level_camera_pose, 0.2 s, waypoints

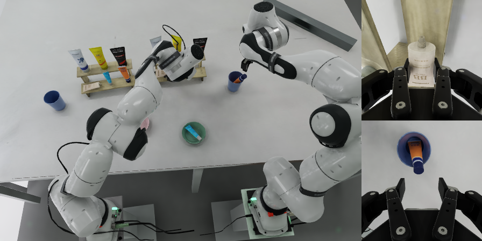R 310 942 767, 6 100 3, 57 -5 82, 58. L -103 1054 815, -46 83 32, 8 40 -91, 36. Camera 1143, -2 89 45, 100 2 0
R577736442506600503557495582058 L474764454454583532508540409036

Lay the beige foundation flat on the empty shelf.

R577741441503600498553500585058 L472764455454583532510541409000
